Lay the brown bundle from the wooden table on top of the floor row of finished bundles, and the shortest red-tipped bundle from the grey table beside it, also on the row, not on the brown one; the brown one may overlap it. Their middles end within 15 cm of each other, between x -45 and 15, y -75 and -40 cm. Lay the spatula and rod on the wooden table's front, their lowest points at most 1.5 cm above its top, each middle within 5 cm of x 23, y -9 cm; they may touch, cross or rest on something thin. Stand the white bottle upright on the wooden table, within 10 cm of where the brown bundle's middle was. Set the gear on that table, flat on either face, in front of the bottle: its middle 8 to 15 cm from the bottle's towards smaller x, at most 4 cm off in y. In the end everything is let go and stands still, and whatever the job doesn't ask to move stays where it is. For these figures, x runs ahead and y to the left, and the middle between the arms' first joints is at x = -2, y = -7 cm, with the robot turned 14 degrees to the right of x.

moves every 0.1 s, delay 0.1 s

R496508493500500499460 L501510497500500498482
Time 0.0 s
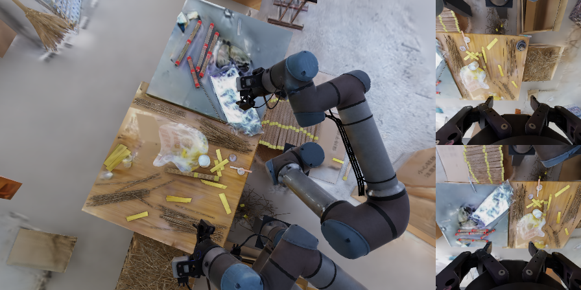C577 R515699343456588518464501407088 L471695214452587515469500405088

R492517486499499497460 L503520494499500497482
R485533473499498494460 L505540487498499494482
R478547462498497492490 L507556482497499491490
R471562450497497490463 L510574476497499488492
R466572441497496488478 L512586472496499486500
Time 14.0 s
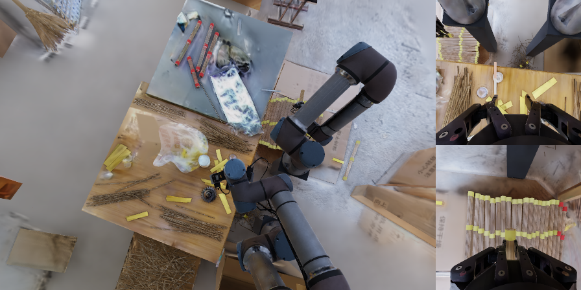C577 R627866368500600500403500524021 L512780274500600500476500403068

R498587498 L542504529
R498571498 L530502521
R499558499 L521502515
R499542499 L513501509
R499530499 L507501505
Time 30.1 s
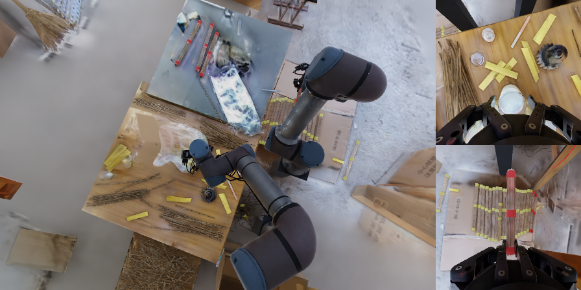C577 R619821406500600500403500524021 L477790293500600500442500419080

R500622497
R500622498
R500623498
R500619498
R499615498
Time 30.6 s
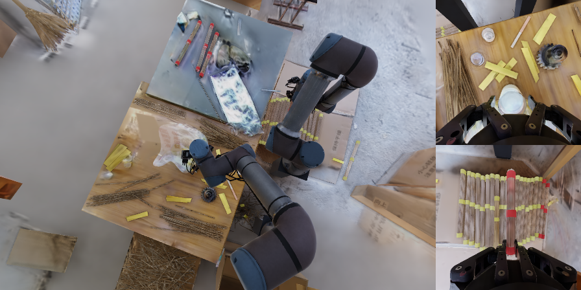C577 R619858406500600500403500525021 L477790293500600500442500419080

R499603498
R499593498
R500575499
R500561499
R500544499
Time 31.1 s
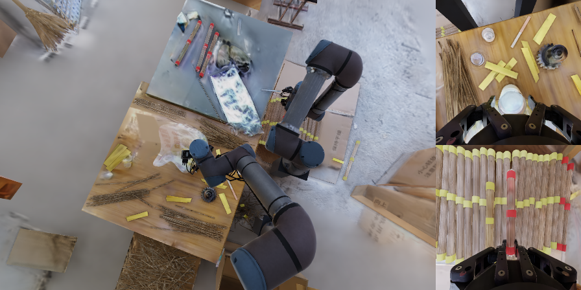C577 R619887405500600500403500525021 L477790293500600500442500419080

R500531500
R500519500
R500511500
R500505500
R500502500
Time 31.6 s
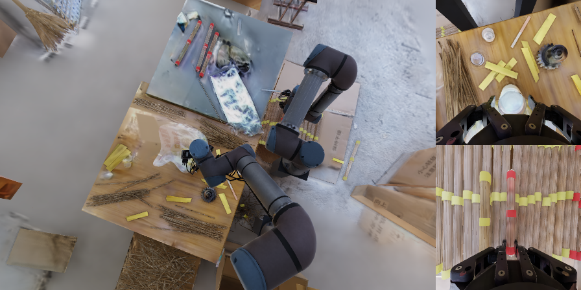C577 R619897405500600500403500525021 L477790293500600500442500419080

hold
hold
hold
hold
R501499500500500500522 L500500500500500500460
R501499500500500500522 L500500500500500500460
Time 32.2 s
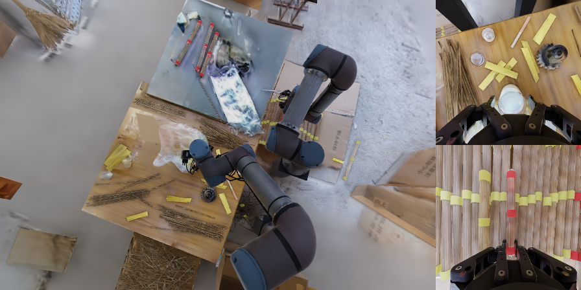C577 R619897405500600500403500525021 L477790293500600500442500419080

R501487500500500500522 L500500500500500500460
R500475500500500500522
R500452501500500500521 L500499500500500500460
R500433501500500500507 L500499500500500500460
R500413501 L500499500500500500460
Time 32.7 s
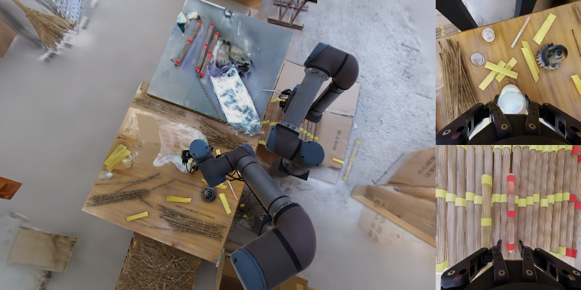C577 R619890405500600500403500525043 L477790293500600500442500419060

R500398500 L500499500500500500460
R500387500 L500489500
R499382499 L500478500
R499380499500495500500 L498457498
R499381498500491500500 L496439495
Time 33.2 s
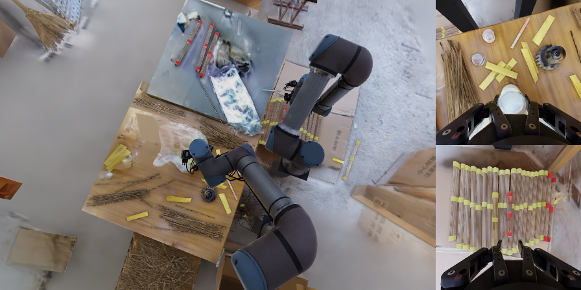C577 R619862406500600500403500525043 L477788293500600500442500419060

R498385498500477500500 L487426481
R497389497500465500500 L479418468
R491393496500455500500 L467430448
R486396495500449500500 L457445431
R475400493500445500500 L451474421
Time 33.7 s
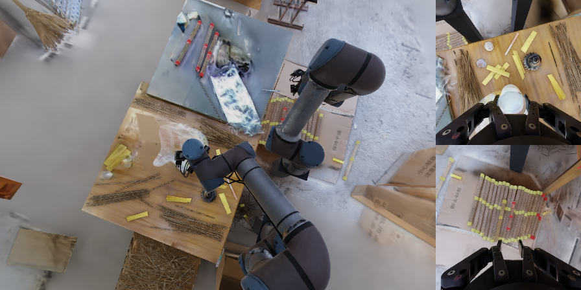C577 R618828406500600500400500500043 L472768286500600500442500419060

R465403492500444500500 L447499415
R452411489500443500500 L453529425
R441418488500442500500 L461552435
R429431485500442500500 L472565454
R420441483500442500500 L482570468
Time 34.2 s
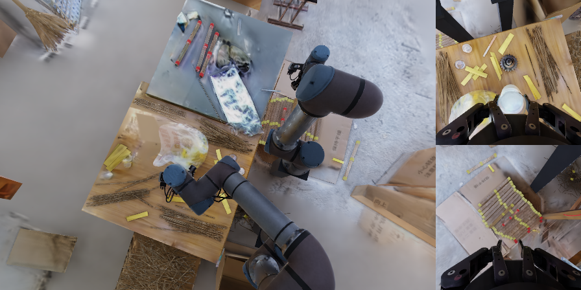C577 R607800403500600500417500445043 L458769264500600500442500419060

R416455482500444500500 L490563481
R415465482500446500500 L495554489
R421475483500452500500 L498540494
R427482485500457500500 L499529496
R439488487501465500500 L499518498
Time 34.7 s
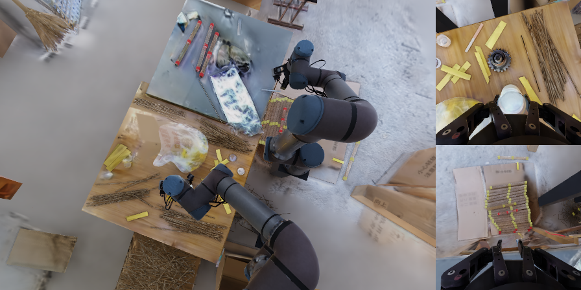C577 R583787398500600499460499409043 L454786258500600500442500419060

R450491490501471500500 L500511498
R464494493501479500500 L500507499
R475496495500485500500 L500504499
R485497497500491500500 L500503499
R491498499500495500500 L500502499
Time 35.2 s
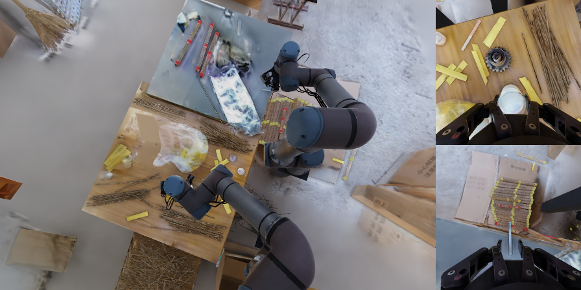C577 R569784395500600500487500401043 L454789258500600500442500419060

R495499500
R498499500
hold
hold
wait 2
R503505500500500500484
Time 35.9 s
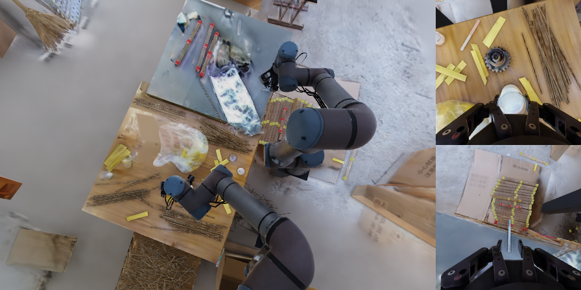C577 R567784395500600500490500401043 L454790257500600500442500419060

R507512500500500500484
R507523500500501500484
R507533499
R505535499500501500490
R503533499
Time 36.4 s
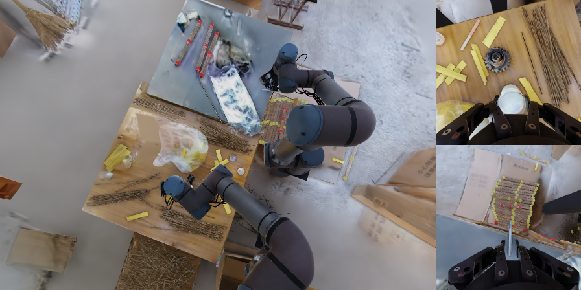C577 R569788395500600500490500401026 L454790257500600500442500419060

R502526499
R501519499
R501513499
R501508499
R501505499
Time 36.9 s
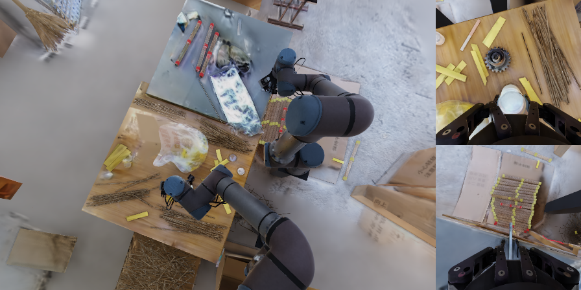C577 R569795395500600501490501401026 L454790257500600500442500419060

R501504498
R501503498
R500502499
hold
hold
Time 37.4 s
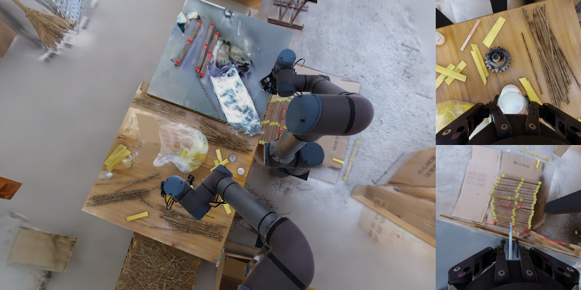C577 R569796395500600500489500401026 L454790257500600500442500419060

hold
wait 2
R500499500500500500473
R500499500500500500473
R500499500500500500473
hold
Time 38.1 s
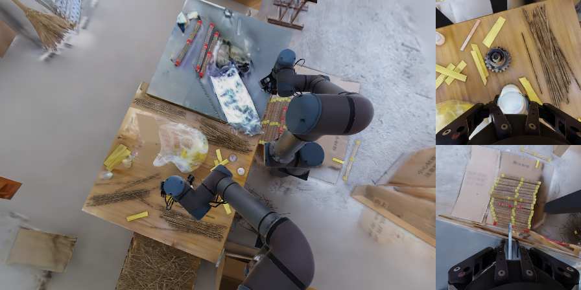C577 R569796395500600500489500401023 L454790257500600500442500419060

R500499500500500500480
R500499500500500500492
R500499500500500500492
R500500500500500500492
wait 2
R498489500 L500500500500500500518
R496477499 L500500500500500500518
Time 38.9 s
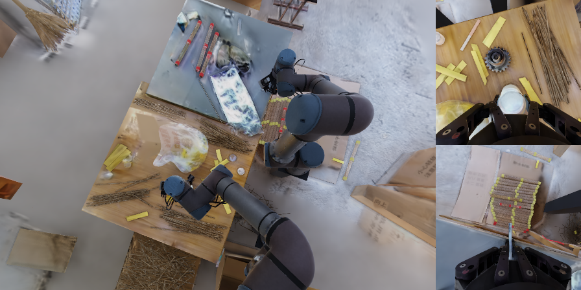C577 R569796395500600500489500401008 L454790257500600500442500419060

R478465494500503500492 L500500500500500500518
R461456489500506500492 L500499500500500500518
R435461482500511500492 L500490499500500500517
R414468476500515500492 L500480498
R399479471500517500492 L504465487
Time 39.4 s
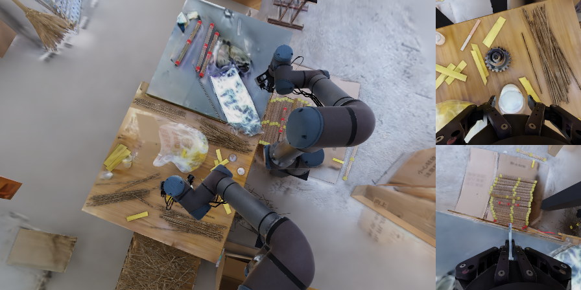C577 R561786393500600500485500401008 L454789257500600500442500419078

R390487468500519500492 L507453476
R385494467500520500492 L513448457
R383498466499521500492 L518446441
R382500464499521500492 L522451426
R382501462499521500493 L526458416
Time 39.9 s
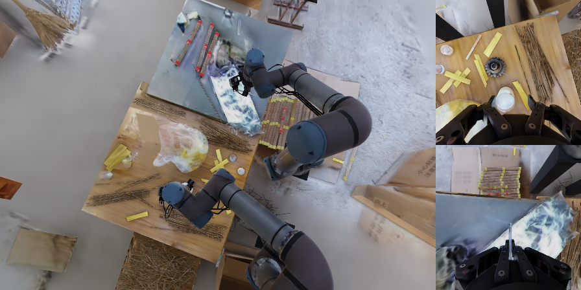C577 R528782384500600500466500406008 L456775249500600500442500419078

R384501455500521500492 L527464414
R387502449500521500493 L527469414
R396502436500521500492 L525474422
R405502425500521500493 L523478429
R427502409499521500493 L519482442
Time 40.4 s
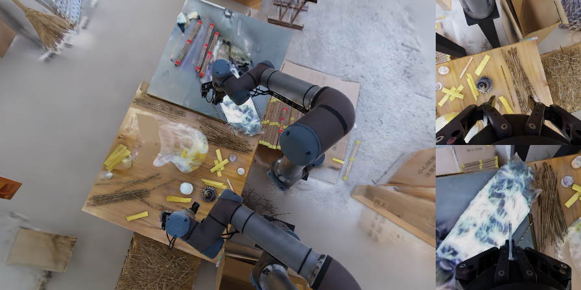C577 R494782371500600500446500416008 L464764224500600500442500419078

R445502397499521500493 L516486452
R473502388499521500493 L512490466
R495502384500521499493 L509494476
R518500384500521500493 L506497485
R534500385500521500493 L504499491
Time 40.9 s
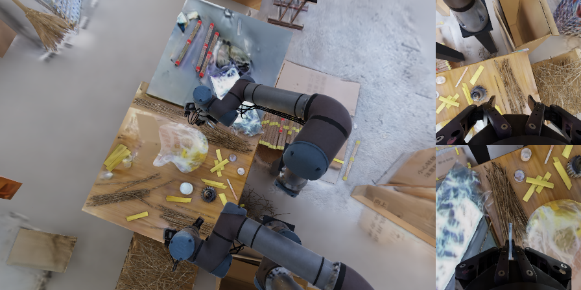C577 R479782340500600500429500430008 L468760211500600501442500419078

R547501389500521500493 L502500494
R556501391500521500493 L501501497
R561501393500521500493 L501501498
R564501394500521500493
R565503395500521500493
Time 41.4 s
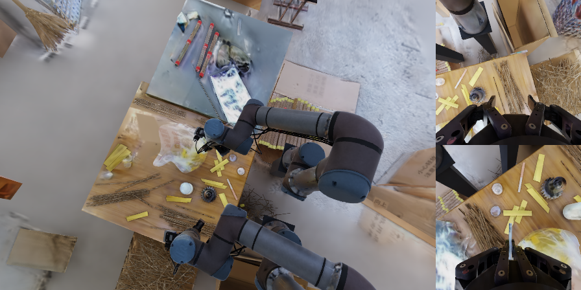C577 R493782307500600500415500447008 L469759209500600500442500419078

R566504396500521500493
R563514402500520500493
R560523407500520500493
R549536425500516500493
R539547440500513500493
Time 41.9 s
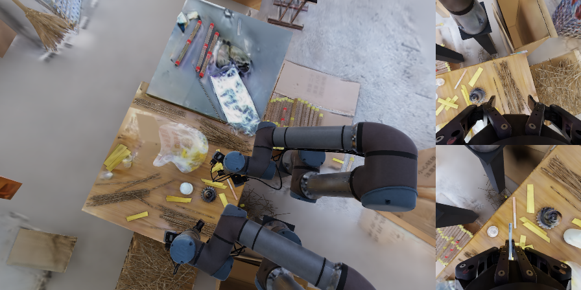C577 R511784276500600500406500466008 L469760209500600500442500419078

R527548461500509500493
R518547476500505499493
R511537487
R506528493
R504518497
